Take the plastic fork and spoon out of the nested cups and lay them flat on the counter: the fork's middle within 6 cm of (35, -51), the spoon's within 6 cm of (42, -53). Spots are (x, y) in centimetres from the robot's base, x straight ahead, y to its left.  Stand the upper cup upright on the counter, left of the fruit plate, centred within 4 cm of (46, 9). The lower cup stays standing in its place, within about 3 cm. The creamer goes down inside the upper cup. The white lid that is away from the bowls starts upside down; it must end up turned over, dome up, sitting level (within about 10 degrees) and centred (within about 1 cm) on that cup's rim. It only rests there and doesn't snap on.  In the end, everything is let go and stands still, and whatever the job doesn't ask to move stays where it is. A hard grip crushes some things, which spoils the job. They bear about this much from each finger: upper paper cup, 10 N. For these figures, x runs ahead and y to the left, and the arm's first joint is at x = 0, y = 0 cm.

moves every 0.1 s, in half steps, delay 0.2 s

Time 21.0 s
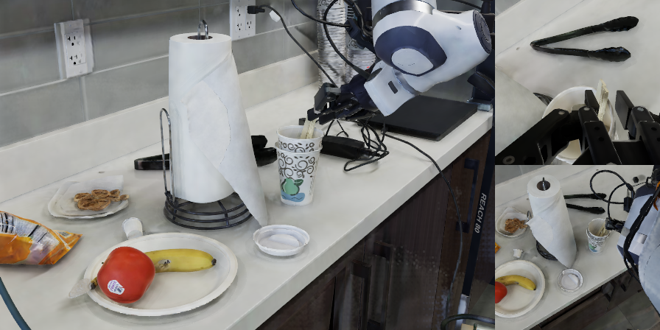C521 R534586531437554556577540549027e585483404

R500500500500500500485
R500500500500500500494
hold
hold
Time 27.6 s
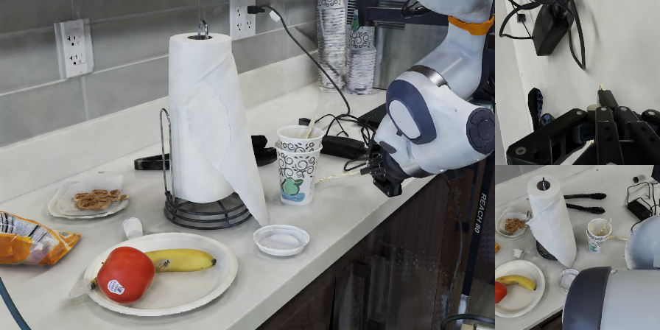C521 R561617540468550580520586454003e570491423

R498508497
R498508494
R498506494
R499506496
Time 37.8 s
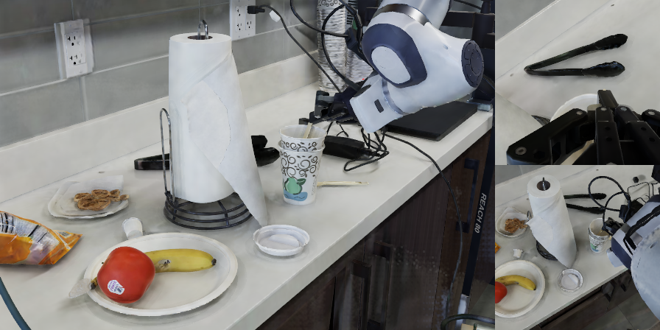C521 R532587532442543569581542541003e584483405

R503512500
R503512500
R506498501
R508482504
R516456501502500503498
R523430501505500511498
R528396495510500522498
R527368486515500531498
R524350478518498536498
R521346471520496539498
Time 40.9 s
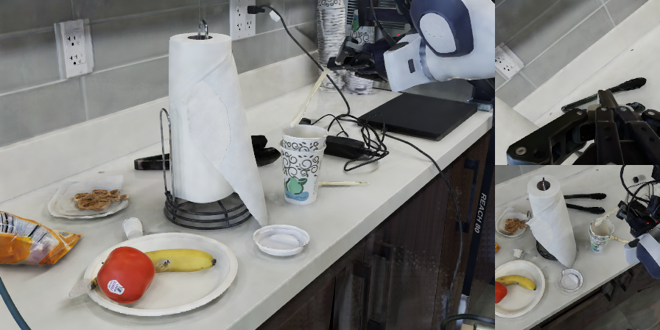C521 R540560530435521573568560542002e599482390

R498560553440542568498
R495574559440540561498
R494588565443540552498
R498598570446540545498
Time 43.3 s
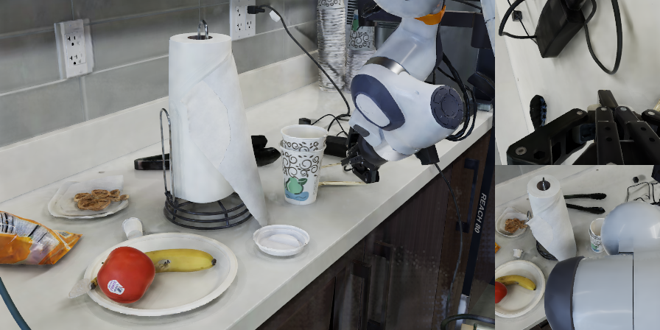C521 R553617553470556577520583448002e561497429

R502508503
R504506499
R503506498
R504504495
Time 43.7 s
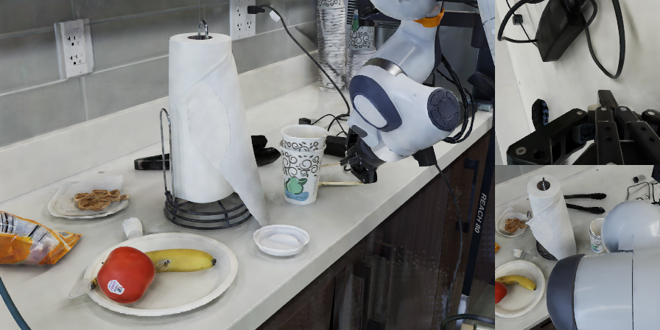C521 R553618554471555578518583448002e561498431

R504504495
R504504495499500496526
R504504495499500496526
R502502496499500498524
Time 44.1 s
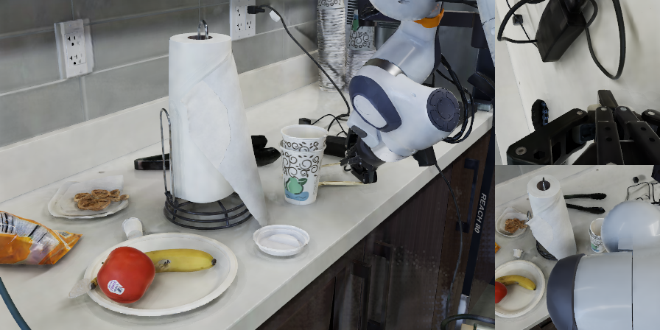C521 R553618555471555578519583448004e561499431

R496494501501500502515
R495486503502500503505
R495486503
R497486502
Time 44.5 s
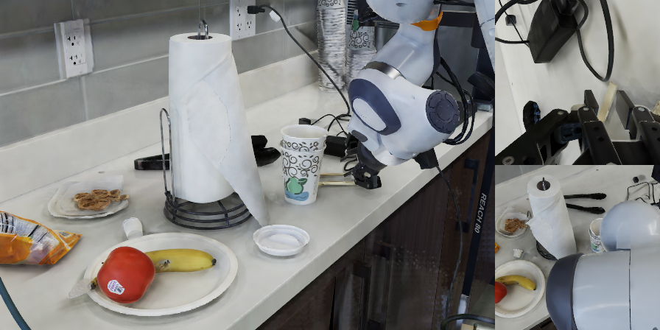C521 R554621554472557577521582447029e560499432

R496488501
R497490500
R497490500
R499494498
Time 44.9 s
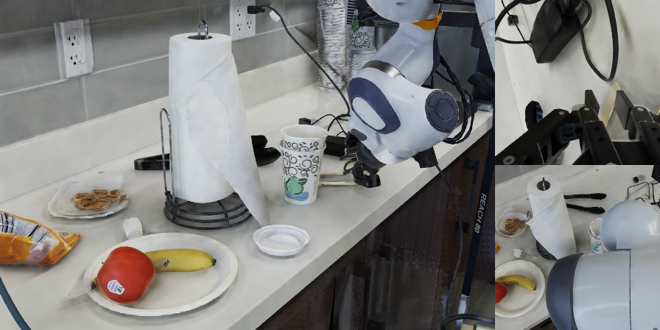C521 R554620554472556578521583447028e561499431

R500496497
R505486482
R511474468
R517444454
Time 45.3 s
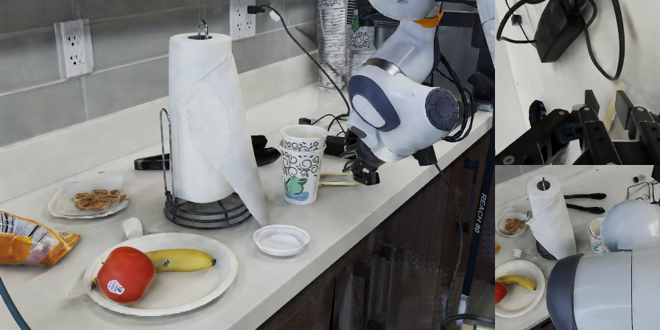C521 R553618554472556578520583448028e561498431

R519418443
R503406434500486490500
R486404427503470483500
R470412426508454473500
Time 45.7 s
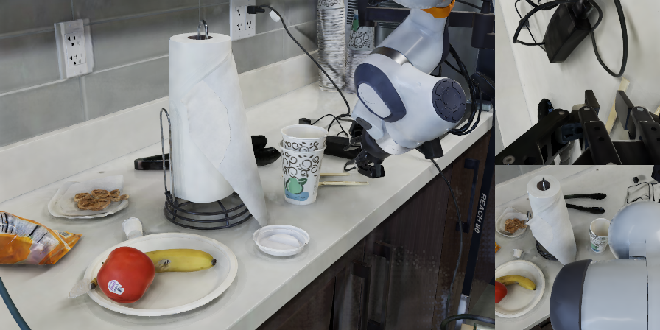C521 R555612551472555579519583448028e566494426

R461420427511442468500
R455430432516434460500
R449436433520428455500
R445440436524422451500
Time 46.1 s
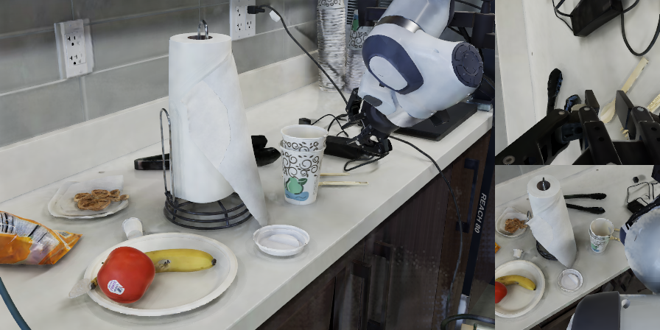C521 R551598544463556574540582459028e575487415

R444444437529420451500
R443450440532418448500
R440456442533416450500
R435470443532412448500
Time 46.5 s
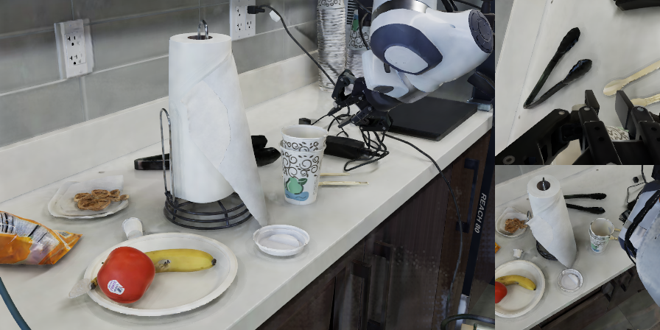C521 R544587537450558565570571491028e583483407

R435480445530410449500
R440490452528410449500
R446498457527410447500
R454502466524410447500
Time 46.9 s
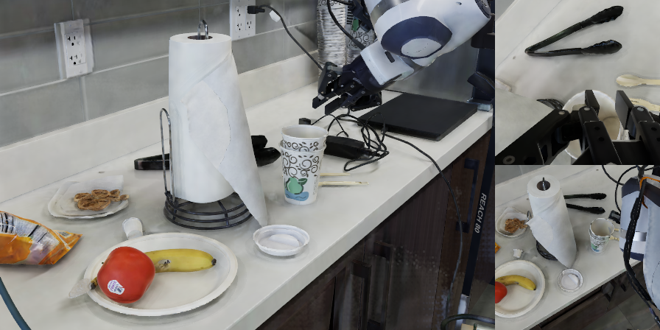C521 R535581531441563551580548536028e588482401

R460502477521410446500
R468502486517412444500
R478506493514414439500
R488514501509418435500
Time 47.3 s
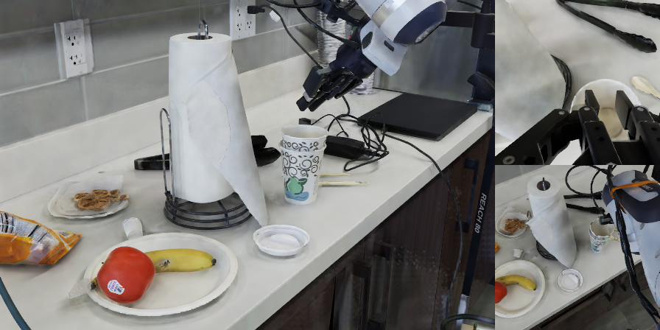C521 R527579525440573532563519575028e588482401

R496520505505422433500
R505524511500428434500
R513526515496434432500
R520528518495440433500
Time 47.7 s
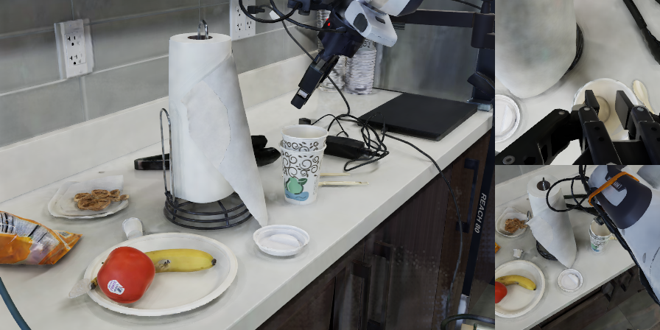C521 R525577522454588515529498596028e585482403

R521528520492446432500
R521530520492456440500
R518532519491464445500
R514540517491476460500
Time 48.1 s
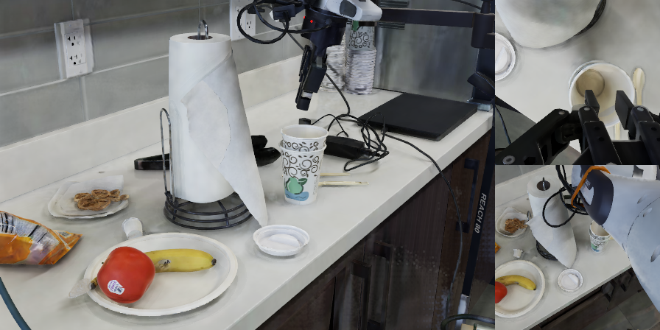C521 R527579522480598505497494600028e579484408

R511546516493486473500
R510538515495494482500
R512526511495496486500
R510514510498496490500
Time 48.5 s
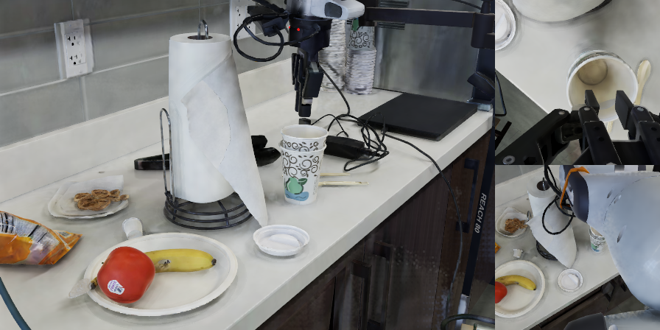C521 R528583522495600502485498599028e573486412

R510508510498498490500
R510508510498498490500
R510508508498498490500
R507510507497500492500
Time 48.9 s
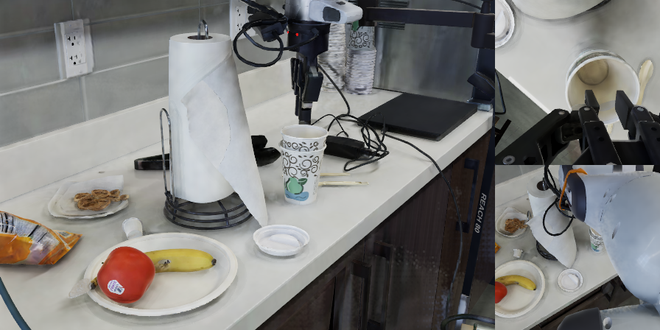C521 R528584523496600501484498599028e572487414

R506508505498500494500
R503506505
hold
hold
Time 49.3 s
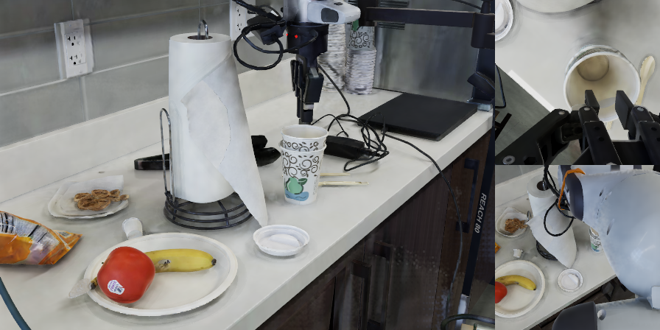C521 R529585524500600500483500599028e571487415

R500496497
R500496497
R499498496
R499498496
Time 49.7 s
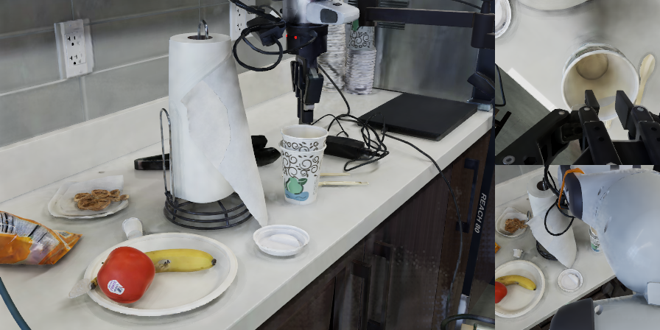C521 R529585524501600500483500599028e570488415

R499498496
R499498496
R499498496
R499498496
R499498496
R499498496
R499500496
R501500494
R502502496
R502502496
R502502496
R502532499
R498562501
R498570504
R494568512
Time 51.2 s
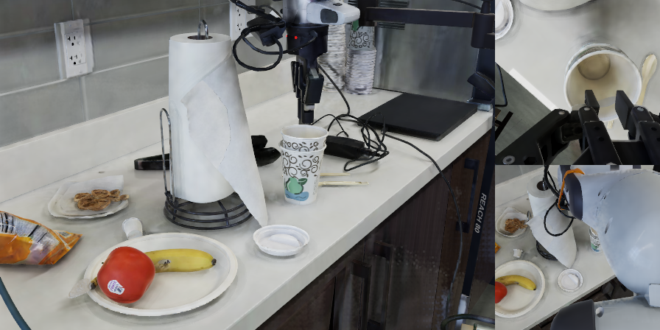C521 R529586523501600499484501599028e570488415

R490548514
R489528515
R487514516
R487508516
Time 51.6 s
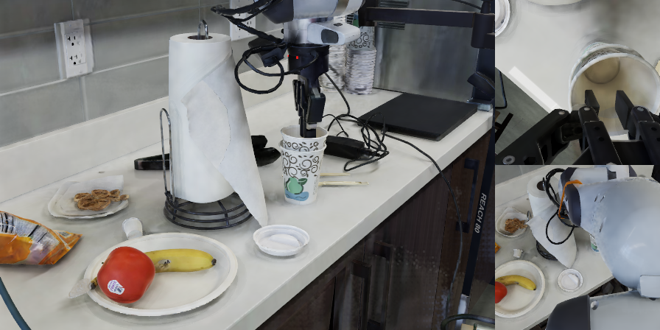C521 R530594522502600499484502599028e569488416

R487508516
R487508516
R489508512
R492508510
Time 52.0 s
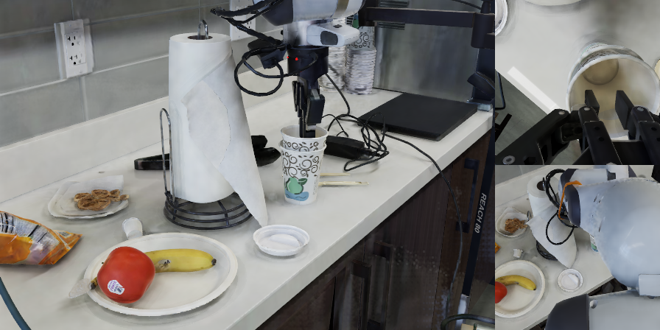C521 R530595523502600500484501599028e569489417

R496506508
R497502507
R499498506
R501496504
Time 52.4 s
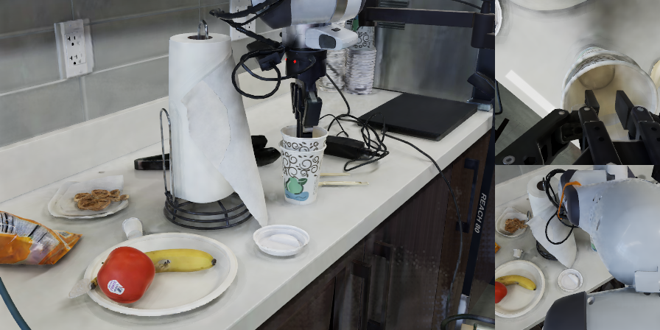C521 R529596524501600500484500599028e568489417

R501496504
R502498503
R501498502
hold
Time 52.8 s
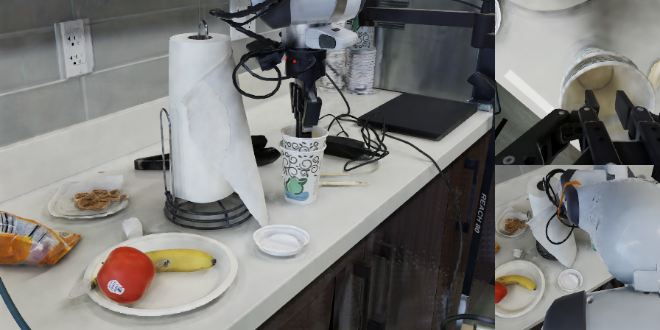C521 R529596524500600501483499599028e568489417

hold
hold
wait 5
R502502496498500501520
R503504493500500500520
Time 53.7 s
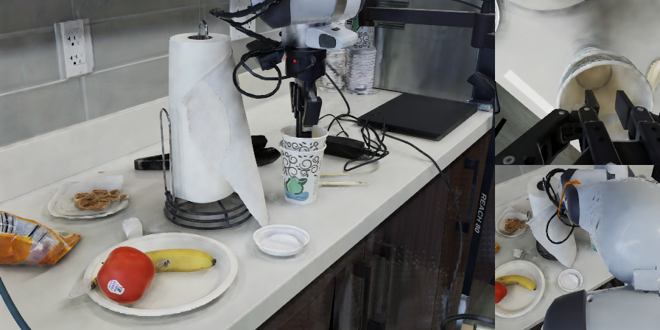C521 R529596524500600501483500599028e568489418

R504508495500500500518
R504510495500500500509
R504514495
R504518495
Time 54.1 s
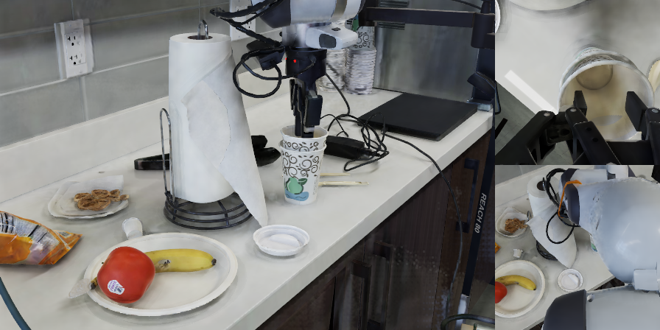C521 R529596524500600500484500599048e568489418

R504520495
R502524496
R502528496
R504530495
R504532495
R505534497
R505538497
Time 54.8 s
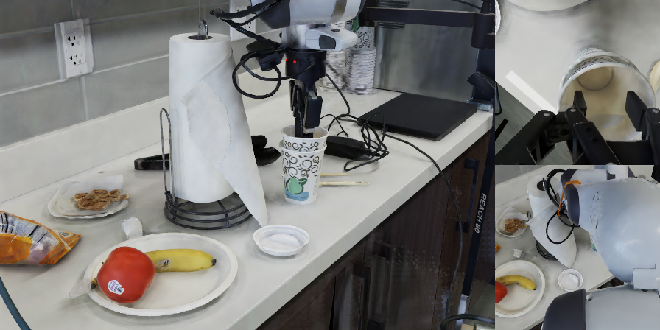C521 R529596524500600500484500599048e567489418

R505540497
R505544497
R500500500
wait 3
R500492500
R500482500
R502458499
R502436499
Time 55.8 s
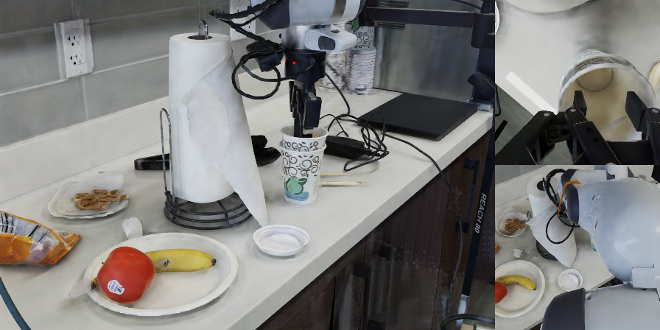C521 R528597524500600500484500599048e567489418

R505408497
R507388495
R511368495
R511358495
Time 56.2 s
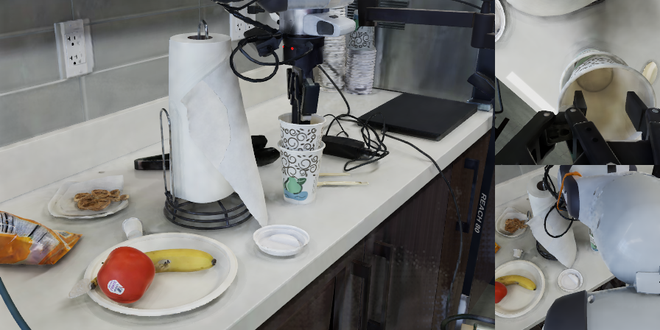C521 R527589525499600499483501599048e568489417

R512398496
R512440496500506497500
R513480498502506496500
R514500500501506494500
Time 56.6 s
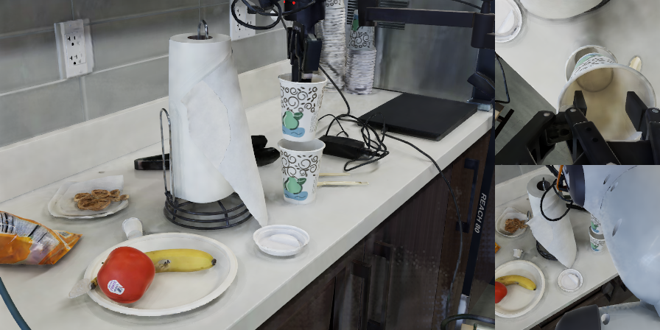C521 R527570525498600499481500598048e572487414

R513504501501506494500
R513504501501506494500
R510504500502504496500
R506502498
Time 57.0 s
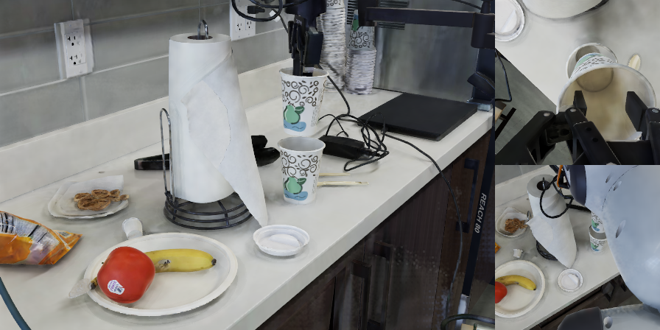C521 R527569524498600499482500598048e572487414

hold
R498502497
R498502497
hold
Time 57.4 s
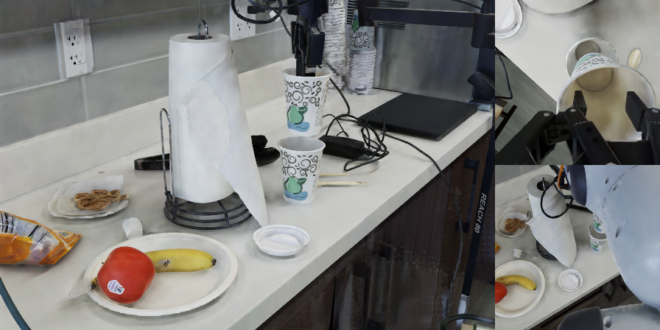C521 R529569525500600500484500599048e572487414

hold
hold
hold
hold
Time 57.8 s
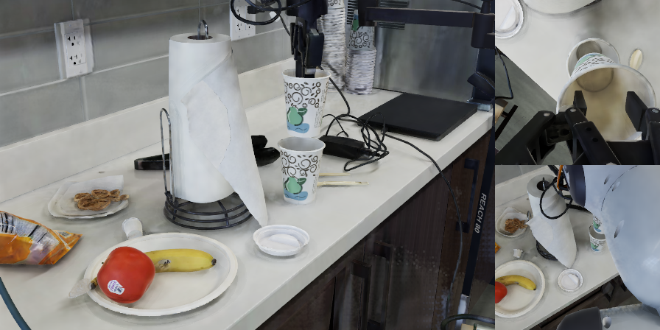C521 R528569524500600500484500599048e572486413

R474494450497498502500
R452488400493498505500
R431486353491496504500
R426484325488494504500
R427492312488492501500
R433498310490492500500
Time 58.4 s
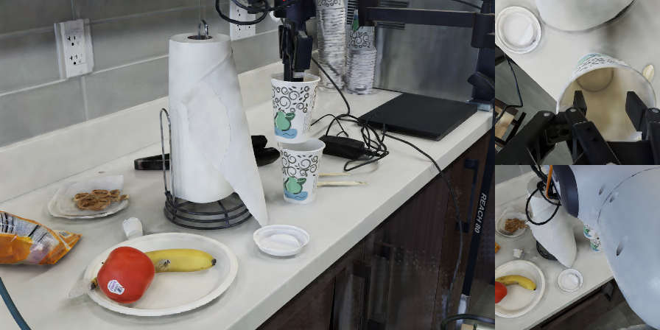C521 R520569513499600497483503598048e575485408

R434512315492492496500
R434520319494492495500
R433530324497492492500
R432536330500492493500
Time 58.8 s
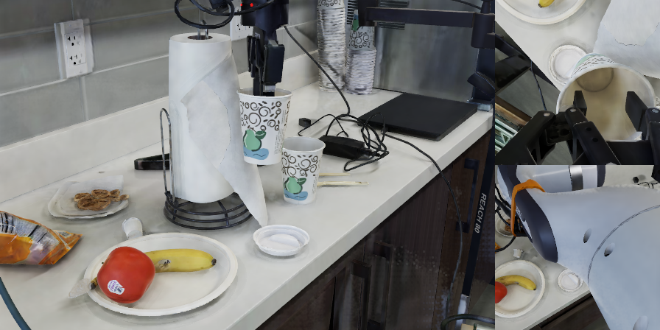C521 R507569485499600493478507597048e583482399

R431540336503492493500
R430542341507494495500
R434544346508494497500
R435544351509494499500
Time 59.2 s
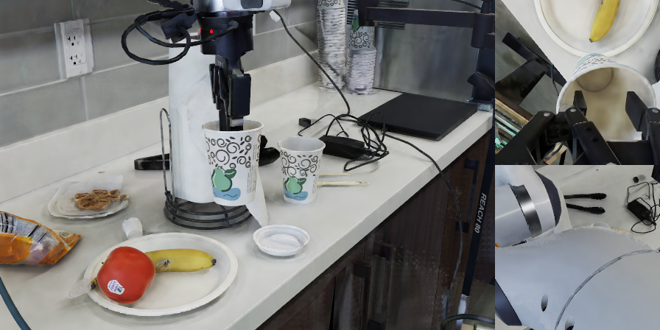C521 R495575458504600492473509596048e586481393

R438544355508496501500
R440544359508496504500
R445546370507498507500
R449546375506498508500
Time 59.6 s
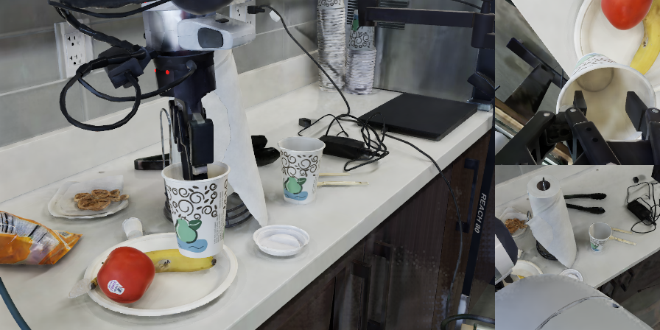C521 R484582433505600496469505595048e586481389

R457550393503500508500
R462552407501500509500
R473558443
R482566471
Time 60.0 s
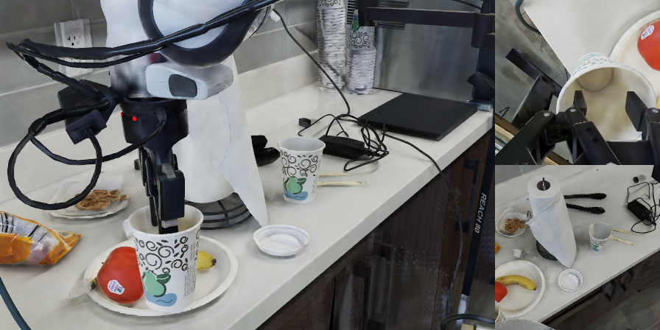C521 R477589414501600501467499594048e585481387

R487560492
R490552500494504499500
R488538501
R488526501
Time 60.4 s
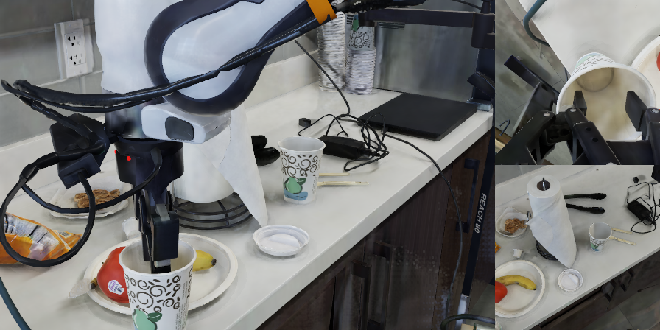C521 R475597409499600502466498594048e582481387

R488516501
R488508501
R490506502
R490504502
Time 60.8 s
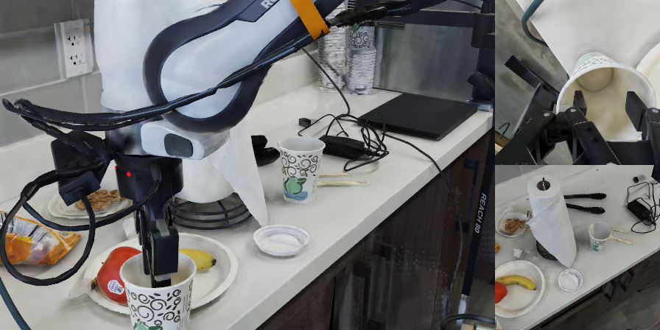C521 R475601408500600501466499594048e580481388

R491504501
R491502501
R492500499
R492498499
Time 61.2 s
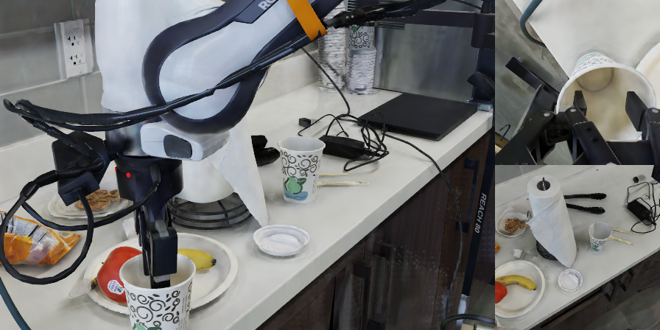C521 R475602409500600501468499595048e579481388

R493498497
R496498498
hold
hold
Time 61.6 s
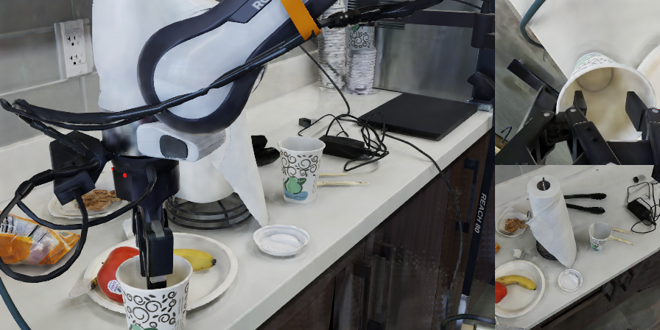C521 R474602409499600500468500595048e579481388

hold
hold
hold
hold
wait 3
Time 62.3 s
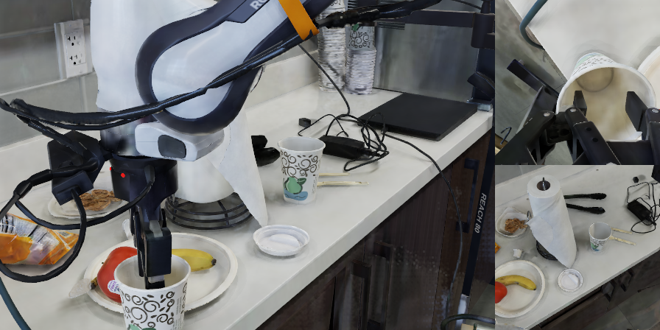C521 R473602409499600500468500595048e578481388

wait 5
R501498502500500500494
R501498502500500500494
R501498502501500502495
hold
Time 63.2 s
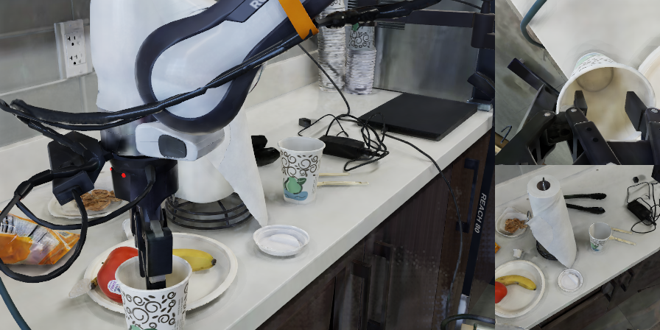C521 R474602409500600500468500595045e578481388

hold
hold
R500500500
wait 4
R500478500
R502454499
R502422499
R502396499
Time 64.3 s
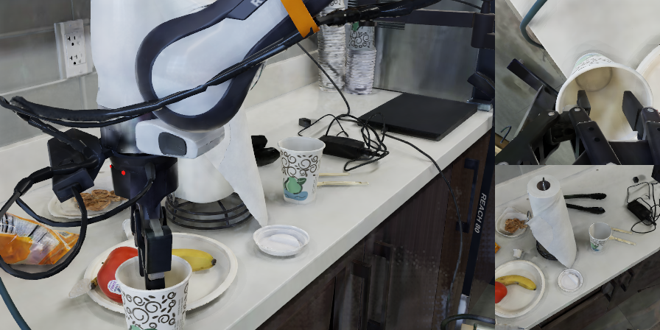C521 R473601409499600500468500595042e579481388

R490408531498502497500
R480430565497506495500
R467472613495508493500
R457502647497510492500
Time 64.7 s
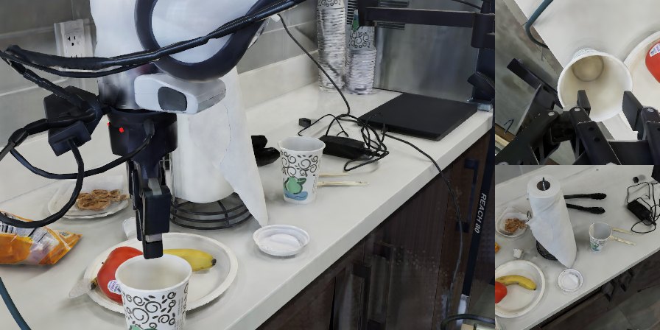C521 R473588410498600501468498595042e584481386

R443532674499508491500
R435552690501508492500
R431566697505506494500
R424574702509504496500
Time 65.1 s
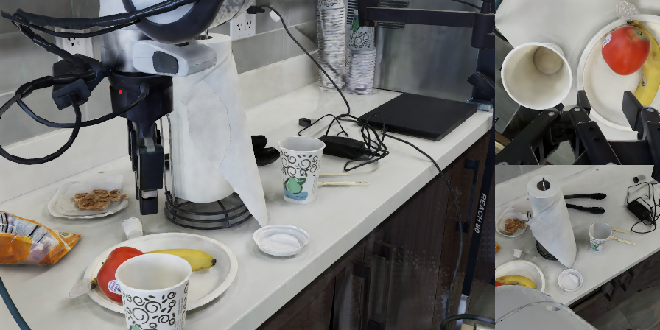C521 R469585431498600500473499596042e578482391

R438558646508500497500
R453540586505498497500
R465520537
R473506514
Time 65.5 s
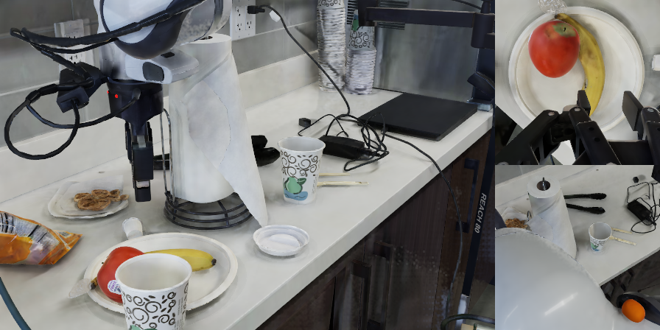C521 R463593456499600502476498597042e564485401

R481500508
R486502508
R490506507
R493510505
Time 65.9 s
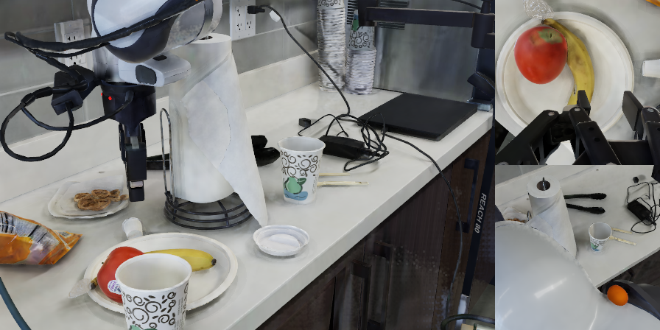C521 R460594459498600503475497597042e560487403

R498508504
R501504502
hold
R504496499
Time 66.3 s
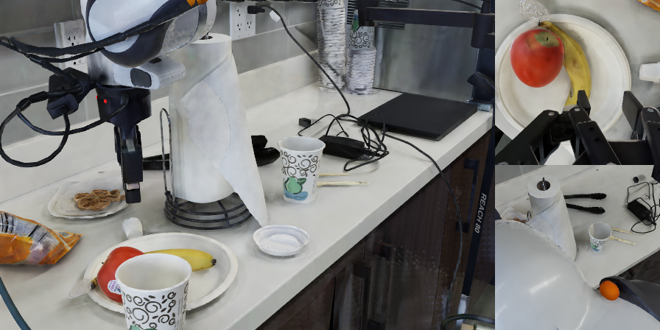C521 R459595459499600504474496596042e559488403

R504496499
R504496499
R503498498
R503498498
